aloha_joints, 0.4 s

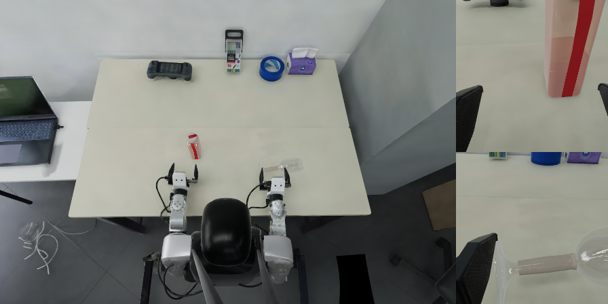R joints 9 -5 -3 -34 4 23 2, 301 -180 88, 99 -1 -16, 0 -100 6, 82. L joints 4 5 3 -22 -4 17 -3, 322 169 69, 98 -4 -17, -4 -100 -1, 82. Camera -48 10 1067, 40 -1 -92, 1 -100 2
[0.066, 0.082, 0.045, -0.376, -0.071, 0.301, -0.047, 1.00, 0.155, -0.089, -0.049, -0.585, 0.065, 0.408, 0.035, 1.00]

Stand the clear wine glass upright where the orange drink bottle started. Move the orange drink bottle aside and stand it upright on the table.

[-0.034, -0.009, -0.028, -0.196, 0.017, 0.202, 0.066, 1.00, 0.143, -0.339, -0.126, -0.530, 0.088, 0.346, 0.264, 1.00]
